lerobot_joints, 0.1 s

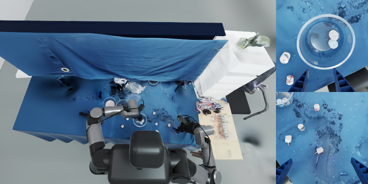R joints 19 -51 -28 -128 101 -82 53, 268 -327 200, 33 37 -87, 74 -68 -1, 101. L joints -77 37 -77 -98 -101 -75 -137, 315 22 134, -4 -10 -99, -51 -85 10, 39. Camera 72 7 1363, 38 1 -92, 1 -100 0
{"right_j1.pos": 19.2, "right_j2.pos": -51.3, "right_j3.pos": -28.2, "right_j4.pos": -128.0, "right_j5.pos": 101.4, "right_j6.pos": -81.9, "right_j7.pos": 52.6, "right_grip.pos": 100, "left_j1.pos": -77.1, "left_j2.pos": 37.0, "left_j3.pos": -76.6, "left_j4.pos": -97.6, "left_j5.pos": -101.0, "left_j6.pos": -74.5, "left_j7.pos": -136.7, "left_grip.pos": 39}

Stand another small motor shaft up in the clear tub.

{"right_j1.pos": 19.2, "right_j2.pos": -51.3, "right_j3.pos": -28.2, "right_j4.pos": -128.0, "right_j5.pos": 101.4, "right_j6.pos": -81.9, "right_j7.pos": 52.6, "right_grip.pos": 100, "left_j1.pos": -75.4, "left_j2.pos": 37.8, "left_j3.pos": -76.5, "left_j4.pos": -96.7, "left_j5.pos": -102.3, "left_j6.pos": -74.2, "left_j7.pos": -135.2, "left_grip.pos": 40}
